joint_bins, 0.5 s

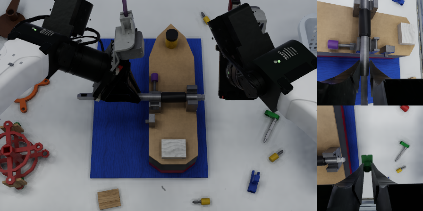R joints 32 93 82 -52 15 27, 326 -135 155, 50 1 -87, 2 -100 0, 13. L joints -20 107 78 -38 58 46, 322 47 124, -10 -87 -48, -97 -3 26, 14. Camera 4 4 860, 37 0 -93, 2 -100 1

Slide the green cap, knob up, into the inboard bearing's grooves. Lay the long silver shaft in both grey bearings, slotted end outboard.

128 128 128 128 128 128 0 128 128 128 128 128 128 0
